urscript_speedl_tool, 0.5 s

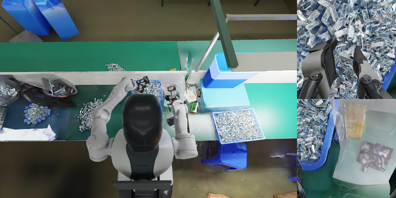R 193 1130 504, -16 59 79, 98 2 18, 121. L -38 1173 566, 53 82 21, 37 -1 -93, 19. Camera 1319, 0 93 37, 100 0 0

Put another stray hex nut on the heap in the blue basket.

speedl(in_tool([0.000, 0.000, 0.000, 0.00, 0.00, 0.00]), a=5) # right
rq_move(0) # right
speedl(in_tool([-0.006, 0.001, 0.009, -0.02, 0.00, 0.02]), a=5) # left
rq_move(255) # left
